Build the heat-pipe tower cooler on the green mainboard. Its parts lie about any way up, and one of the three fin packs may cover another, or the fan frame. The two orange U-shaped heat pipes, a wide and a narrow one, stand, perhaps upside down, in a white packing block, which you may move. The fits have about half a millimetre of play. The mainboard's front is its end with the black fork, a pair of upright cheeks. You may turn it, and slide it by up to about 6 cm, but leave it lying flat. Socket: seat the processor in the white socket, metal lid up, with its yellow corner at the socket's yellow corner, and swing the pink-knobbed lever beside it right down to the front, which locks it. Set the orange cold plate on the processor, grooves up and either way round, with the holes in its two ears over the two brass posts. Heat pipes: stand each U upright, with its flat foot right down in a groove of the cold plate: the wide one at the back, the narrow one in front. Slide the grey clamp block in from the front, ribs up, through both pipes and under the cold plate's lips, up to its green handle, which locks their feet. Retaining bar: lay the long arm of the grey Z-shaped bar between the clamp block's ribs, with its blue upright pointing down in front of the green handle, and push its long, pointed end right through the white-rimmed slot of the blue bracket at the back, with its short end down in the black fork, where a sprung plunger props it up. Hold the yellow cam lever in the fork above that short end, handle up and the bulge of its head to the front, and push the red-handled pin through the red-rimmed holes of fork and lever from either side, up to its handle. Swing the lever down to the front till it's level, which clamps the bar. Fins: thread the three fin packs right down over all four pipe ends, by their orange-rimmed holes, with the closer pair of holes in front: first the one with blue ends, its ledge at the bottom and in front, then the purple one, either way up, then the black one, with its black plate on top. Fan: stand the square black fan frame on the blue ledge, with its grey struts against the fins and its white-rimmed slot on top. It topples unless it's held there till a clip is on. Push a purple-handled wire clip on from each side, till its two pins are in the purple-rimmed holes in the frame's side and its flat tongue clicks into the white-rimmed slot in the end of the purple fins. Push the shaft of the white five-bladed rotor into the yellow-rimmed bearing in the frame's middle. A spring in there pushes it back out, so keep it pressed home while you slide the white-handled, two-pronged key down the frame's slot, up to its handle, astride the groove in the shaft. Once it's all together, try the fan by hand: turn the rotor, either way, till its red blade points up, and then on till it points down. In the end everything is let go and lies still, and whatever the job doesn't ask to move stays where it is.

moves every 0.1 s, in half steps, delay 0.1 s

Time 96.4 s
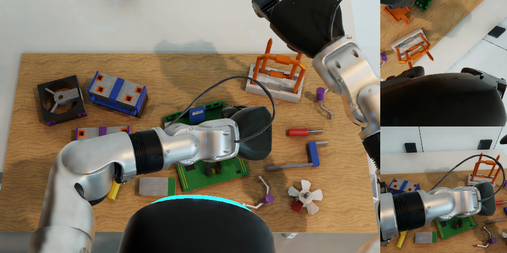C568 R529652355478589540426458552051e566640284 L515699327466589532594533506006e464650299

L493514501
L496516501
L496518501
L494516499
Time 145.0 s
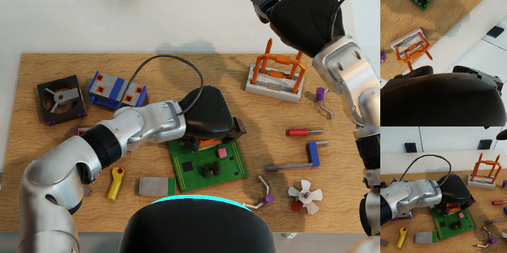C568 R529652355477588541426457552027e562646284 L507700328506600493598496522039e453653295

L489512493497498505490
L489512493497498505490
L491512495497498505490
L491512495497500505490
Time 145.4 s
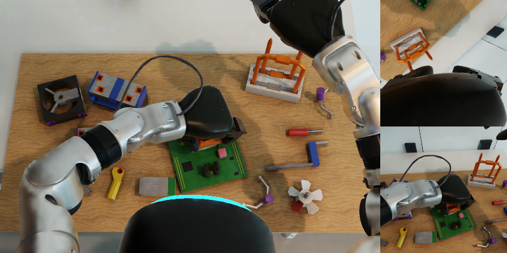C568 R529652355477588541426457552027e562646284 L507701328506600493597496523039e453653295

L489504496497500505490
L491498495497500505490
L491492495497498505490
L492488499
L494486505493496501490
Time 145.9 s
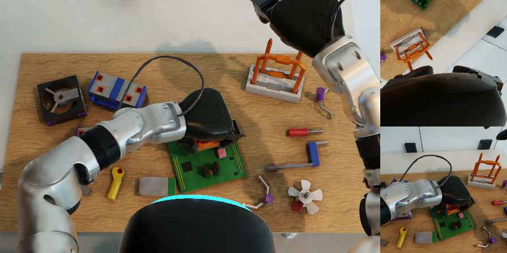C568 R529652355477588541426457552027e562646284 L505700326502600491598500522039e452653295

L498486507489496499490
L498488507485496497490
L501490507485496497490
L502492506490498497490
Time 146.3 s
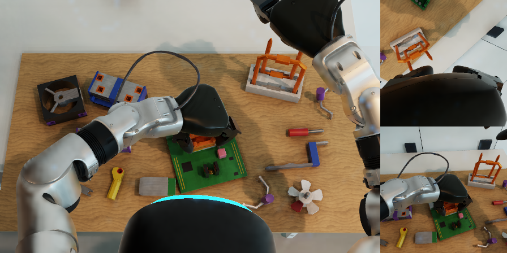C568 R529652355477588541426457552027e562646284 L504700327502598483597502525039e453652296

L502492506
L502494503
L502494503
L502494503
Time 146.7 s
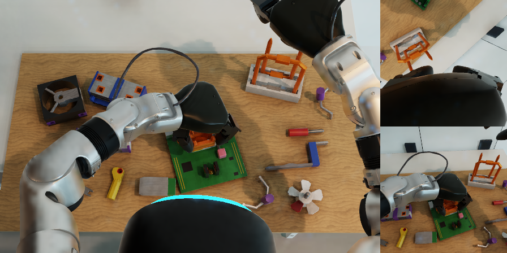C568 R529652355477588541426457552027e562646284 L504699327502598480597503525039e454652296

L502494503
L502494503
L502494503
L502496503
L502496503
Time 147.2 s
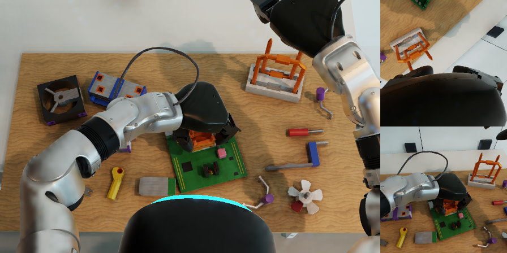C568 R529652355477588541426457552027e562646284 L504699327502598480597503525039e454652297

L502496503
hold
hold
hold
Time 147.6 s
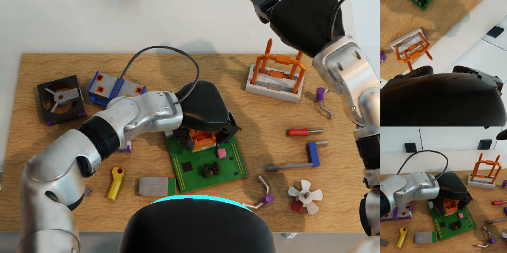C568 R529652355477588541426457552027e562646284 L504699328502598481597503525039e454652297

hold
L500502500
L498506501502502499490
L498508501
L497510500
L498512497
L498512497
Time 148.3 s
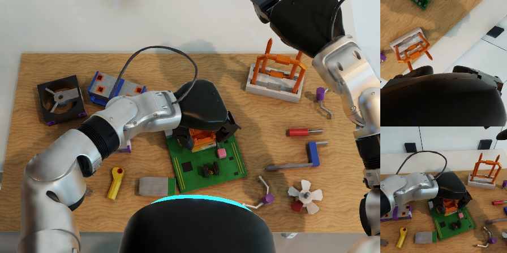C568 R529652355477588541426457552027e562646284 L504699328504598481597501525039e454652297

L499514496
L499514496
L496514495
L500500500500500500490
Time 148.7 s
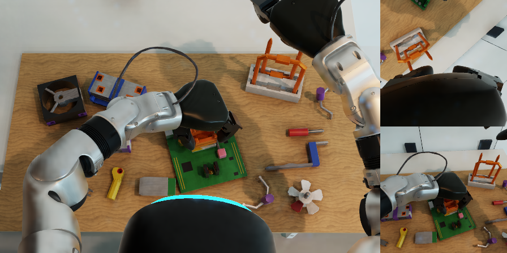C568 R529652355477588541426457552027e562646284 L505700328506598482597499525039e455652297

hold
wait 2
L499498498
L497494500
L496494498500500503490
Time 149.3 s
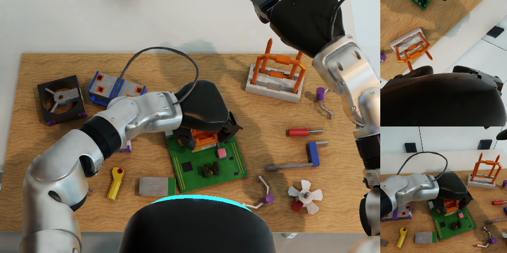C568 R529652355477588541426457552027e562646284 L505699328505598482597499524039e455652297

L492496496501502504490
L495498497
hold
hold
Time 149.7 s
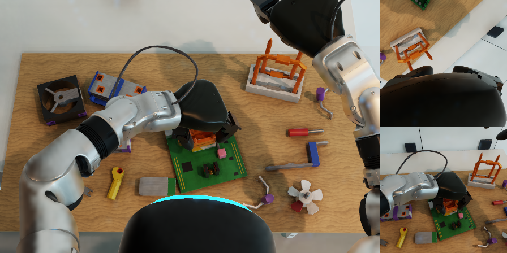C568 R529652355477588541426457552027e562646284 L504698328504598482597501524039e453651297

hold
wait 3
L496504501
L495504504
L495506504
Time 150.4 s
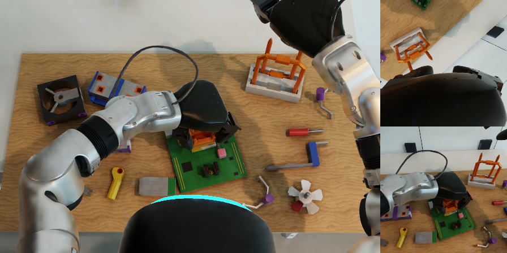C568 R529652355477588541426457552027e562646284 L504699328503598482597501524039e453651297

L498508501
L502508499
L503508498
L503510498
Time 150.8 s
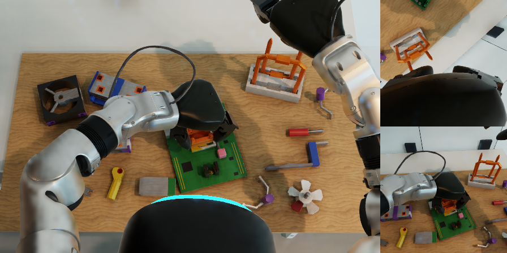C568 R529652355477588541426457552027e562646284 L503699329504598483597501524039e454652297

L500514497
L500500500500500500490
L500500500
hold
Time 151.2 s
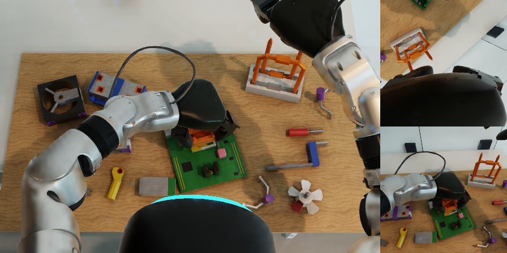C568 R529652355477588541426457552027e562646284 L504700329505598483597500524039e454652297

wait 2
L500502497
L499504496
L498504494
L498506494
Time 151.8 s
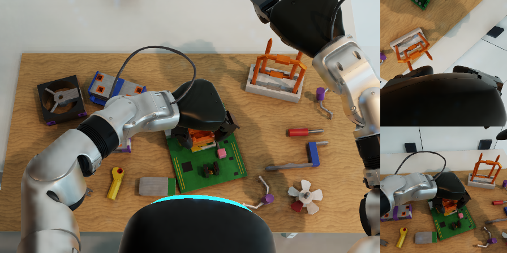C568 R529652355477588541426457552027e562646284 L504700329504599483597500524039e454652297

L497508493
L495508494
L497508493
L495508494
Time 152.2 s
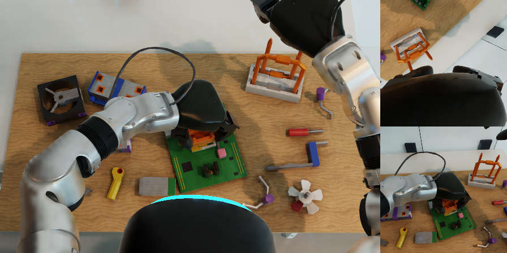C568 R529652355477588541426457552027e562646284 L504700329505599484597499525039e454652296

L495508494
L495508494
L495508494
L495506494
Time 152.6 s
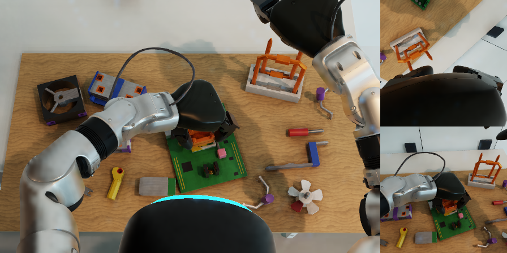C568 R529652355477588541426457552027e562646284 L504700329506599484597498525039e453652296

L497506493
L498506494
L498504497
L498504497
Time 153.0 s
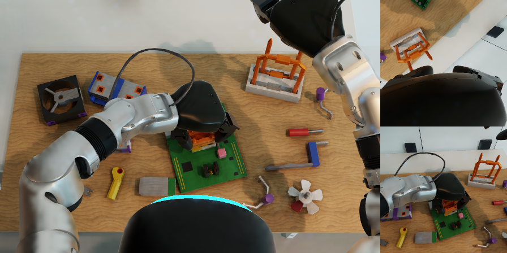C568 R529652355477588541426457552027e562646284 L504700328506599484597498525039e453652296

L499502496
L499500493
L499500493
hold
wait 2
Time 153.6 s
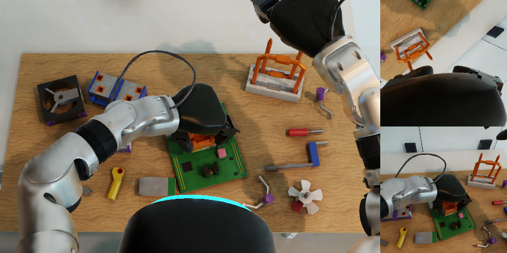C568 R529652355477588541426457552027e562646284 L504700327505599483597499524039e453652296

hold
L500498500
L503498500
hold
hold
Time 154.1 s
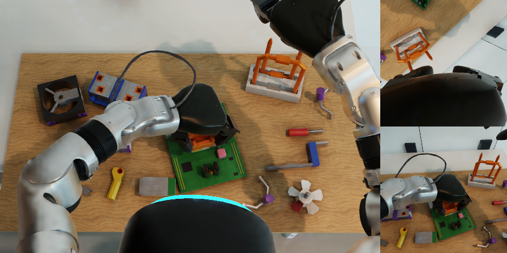C568 R529652355477588541426457552027e562646284 L504700327505599484597500524039e453652296

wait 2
L504500499
L506500498
L504500499
L503498498
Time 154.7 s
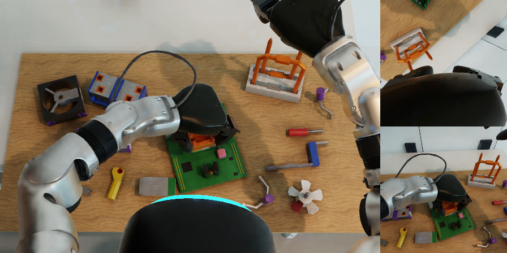C568 R529652355477588541426457552027e562646284 L504700327504599483597500525039e453652296

L503498498
L503498498
hold
hold
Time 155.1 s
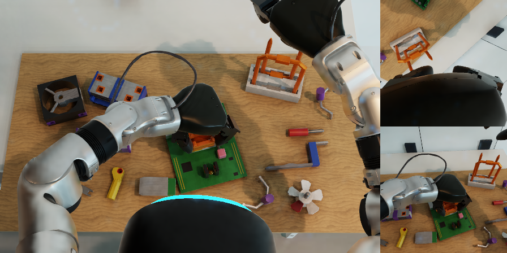C568 R529652355477588541426457552027e562646284 L504700327504599483597500525039e453652296

L501502502
L501504504
L498504504
L498504504
L500502503
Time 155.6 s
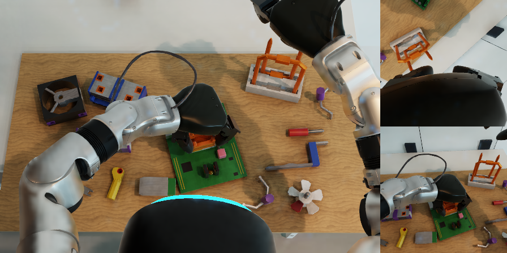C568 R529652355477588541426457552027e562646284 L504700327505598483597500524039e453652296

L500502503
L500502503
L500502503
hold
L500504503
L500508503
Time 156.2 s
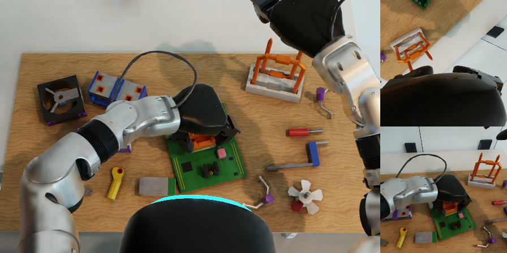C568 R529652355477588541426457552027e562646284 L504701327505598483597500524039e453653296

L498506501
L498504501
hold
hold
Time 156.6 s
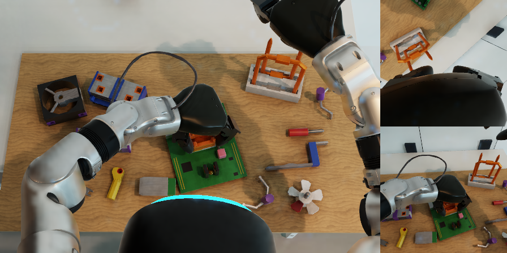C568 R529652355477588541426457552027e562646284 L504701327505598483597500524039e454653296

L497502500496500498490
L497504500493502498490
L497504502489504496490
L497502502489504496490
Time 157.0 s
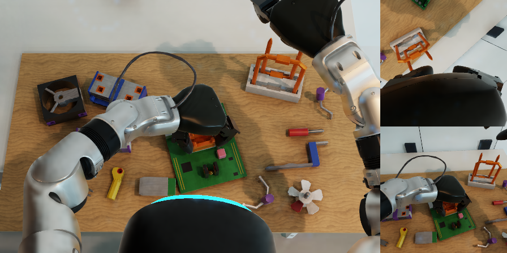C568 R529652355477588541426457552027e562646284 L504702327505598480597500523039e455652297

L497500502492504496490
hold
hold
hold
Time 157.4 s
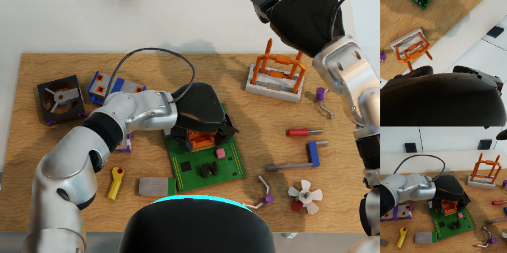C568 R529652355477588541426457552027e562646284 L504702328506597477598498521039e458652298

hold
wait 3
L502502499500500500514
L502502499500500500513
L500502497500500500509
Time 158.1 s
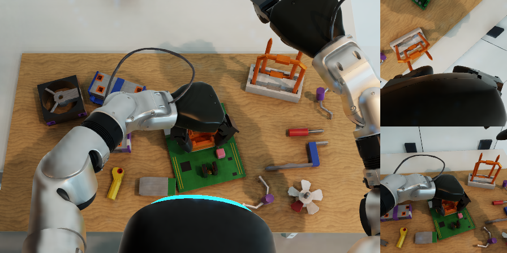C568 R529652355477588541426457552027e562646284 L504702328507597477598498521039e458652298

L499502498498500501505
L500494500
L498486504
L499474506
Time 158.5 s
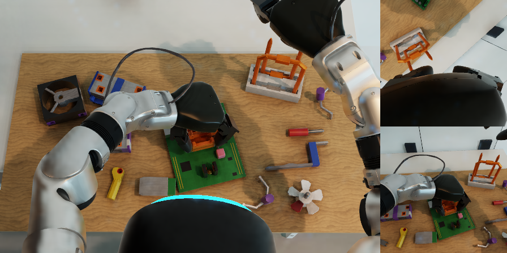C568 R529652355477588541426457552028e562646284 L504702328506597476598499521040e458651298

L499462508
L501452514
L502450516
L506462513503498495500
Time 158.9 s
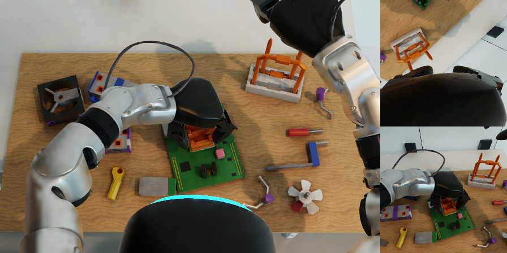C568 R529652355477588541426457552028e562646284 L502697329503597475598502521041e456650298

L507474509502498493500
L511480507504498492500
L509484508503500495500
L509484508503500495500
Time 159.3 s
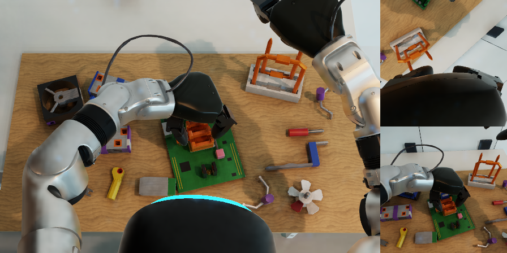C568 R529652355477588541426457552028e562646284 L502695329504597475598502521041e455649298

L508486507
L508488504
L505492503
L501494504
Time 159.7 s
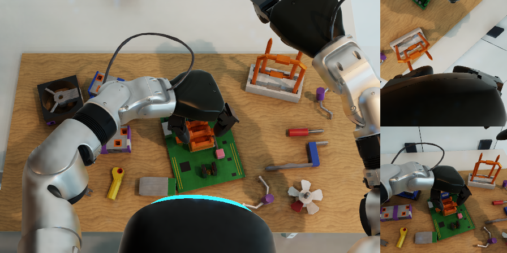C568 R529652355477588541426457552028e562646284 L503694329505597476598500521041e455649299

L500496503
hold
hold
hold
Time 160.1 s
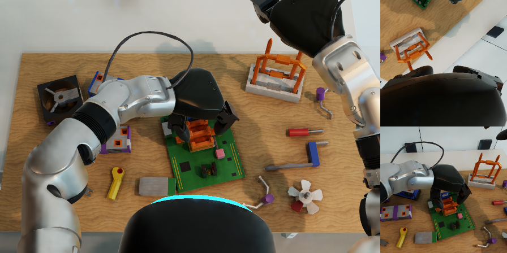C568 R529652355477588541426457552028e562646284 L503694330506597476598499521041e455648299

hold
L500488503
L500474503
L483450514509490493500
L467434523516482485500
L461430528524478478500
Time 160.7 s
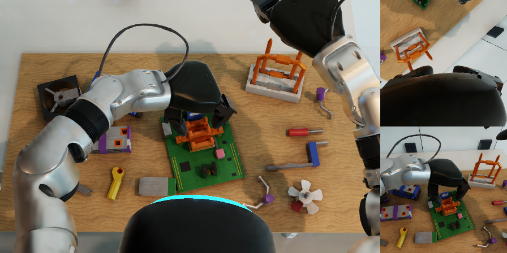C568 R529652355477588541426457552028e562646284 L499686333510598482596495527041e450646297

L463438527524478476500
L461442528526476474500
L461442531527474476500
L459444532527474476500
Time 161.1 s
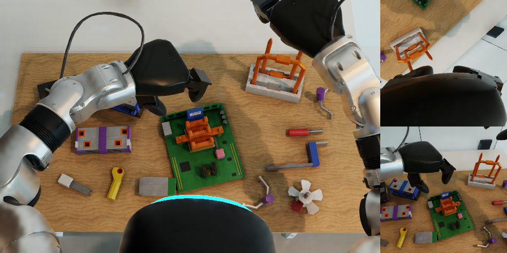C568 R529652355477588541426457552028e562646284 L492677337523597497590480537041e440644293

L457442532527474476500
L455444533527474476500
L455444533527474476500
L453444535528474475500
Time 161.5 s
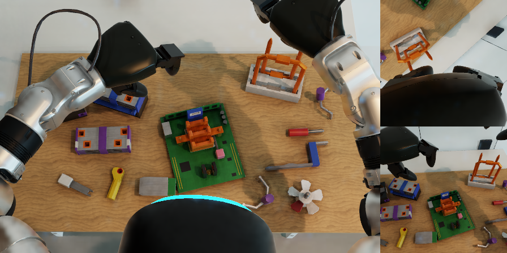C568 R529652355477588541426457552028e562646284 L484668343535592517580461547041e433643288

L451444534530472476500
L462456526522478483500
L474468518514486489500
L485484510508492494500
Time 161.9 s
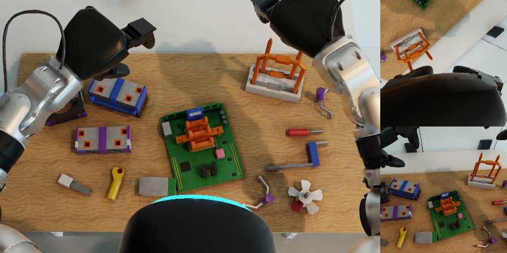C568 R529652355477588541426457552028e562646284 L477659348543583535567445550041e429642284

L489496506e499510496
L490502503
L494502502
L496502501
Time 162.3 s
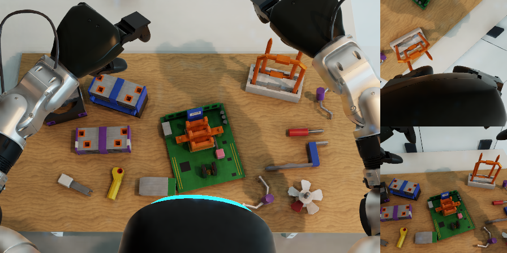C568 R529652355477588541426457552028e562646284 L475657349544581539564441550041e429643284

L496504501
L496504501
hold
hold
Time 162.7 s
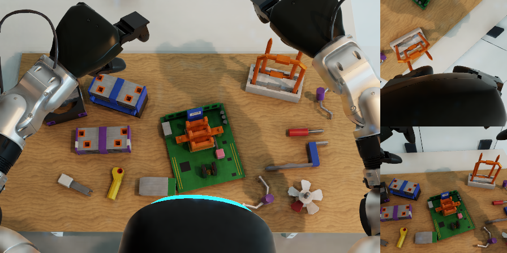C568 R529652355477588541426457552028e562647284 L475658349543581539564442550041e429643283

R494520499504506486520
R490540500506512472520
R484554500508514463516
R483556501509516460511
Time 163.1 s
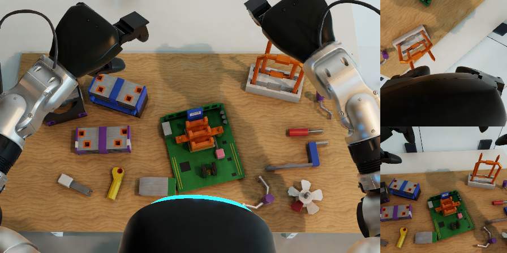C568 R528656355487589543424463554038e562648284 L475658349543581539564442550041e429643283

R486556501510516458508
R487556503512516460507
R488556502512516460506
R487556500510516458505
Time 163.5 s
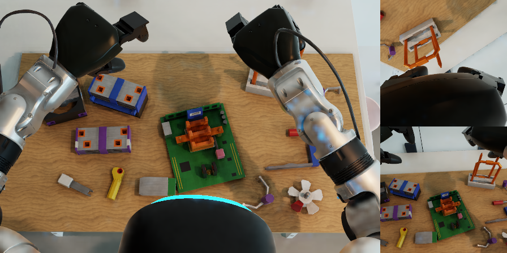C568 R524667355514586548422480559042e557653285 L475658349543581539564442550041e429643283

R491558502510518458505
R493560503510518458505
R498542501508512471505
R505536503507510477505
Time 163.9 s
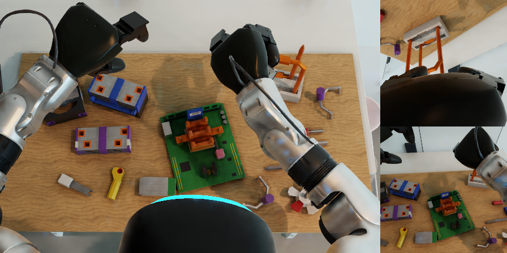C568 R522676356537578550425494565043e551657286 L475658349543581539564442550041e429643283

R505536506505508481505
R503538507503506482505
R505532506505504483500
R502524506504504486500
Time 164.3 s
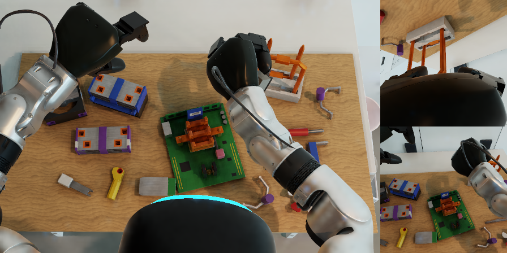C568 R524682357546573550427499569043e547658286 L475658349543581539564442550041e429643283

R500516503503502490500
R502514503502500493500
R502510506
R503512507e496492508
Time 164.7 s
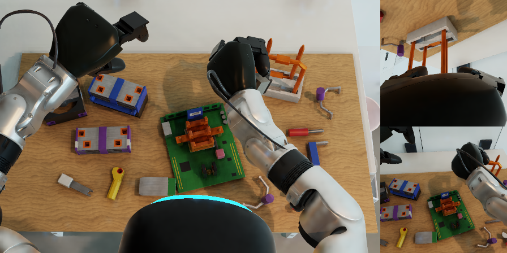C568 R525685358550571550428501570043e545659286 L475658349543581539564442550041e429643283

R503512507e495492509
R501512504
R501510502
R496504501
